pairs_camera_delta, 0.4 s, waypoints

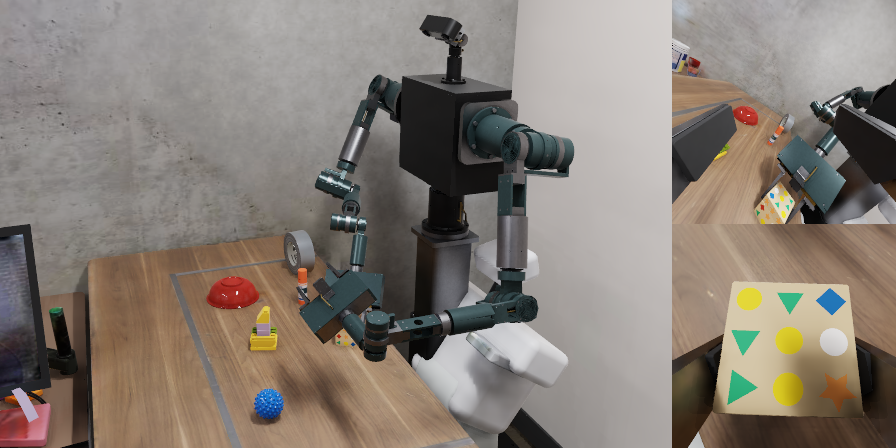R 32 277 1816, -13 97 -22, -97 -8 23, 56. L -45 130 1621, -43 -44 79, 77 -63 7, 80. Camera 914, 0 -94 -34

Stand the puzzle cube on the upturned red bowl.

R: position x=+0 y=-3 z=-1 grip=-40 | L: position x=+0 y=+0 z=+0 grip=-1
